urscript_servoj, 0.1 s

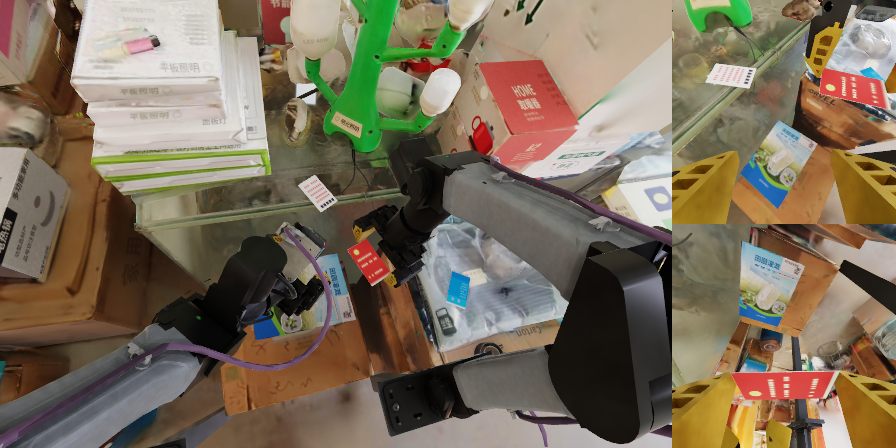R joints 2 94 56 -57 -17 71, 246 -203 53, -9 29 -95, -94 -35 -2, 78. L joints -50 96 40 17 4 2, 260 -69 67, 45 -64 -63, -81 -58 1, 73. Camera 95 -22 615, 37 -20 -91, -23 -97 12
servoj([0.0339, 1.6371, 0.9722, -0.9899, -0.2959, 1.2342]) # right
rq_move(40) # right
servoj([-0.8739, 1.6680, 0.6932, 0.2926, 0.0635, 0.0338]) # left
rq_move(55) # left

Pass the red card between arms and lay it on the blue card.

servoj([-0.0729, 1.5812, 0.9055, -1.0493, -0.2738, 1.0750]) # right
rq_move(51) # right
servoj([-0.9125, 1.7015, 0.7581, 0.2731, -0.0896, -0.0747]) # left
rq_move(71) # left
